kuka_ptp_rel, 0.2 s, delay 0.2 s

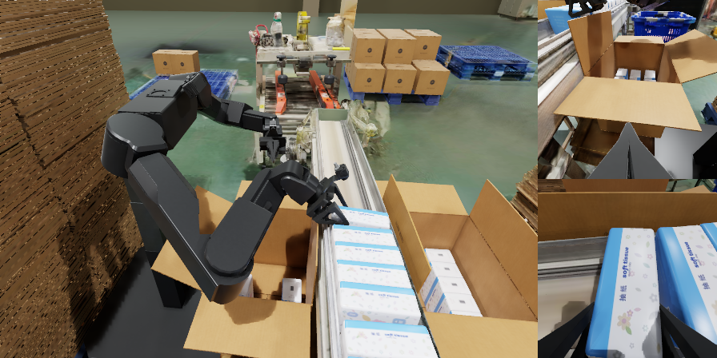R joints -65 39 79 -116 -36 -78 69, 510 -194 428, 82 -10 -57, -9 -99 4, 57. L joints 9 -56 -20 107 59 -58 -19, 296 171 360, 13 -96 -26, -99 -13 0, 0. Camera 386 -788 933, -9 82 -56, 99 11 0

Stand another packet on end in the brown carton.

R: PTP_REL {A1 -6.46, A2 0.83, A3 -1.27, A4 -0.81, A5 -2.74, A6 2.81, A7 5.06}
R: GRIP(15.7)
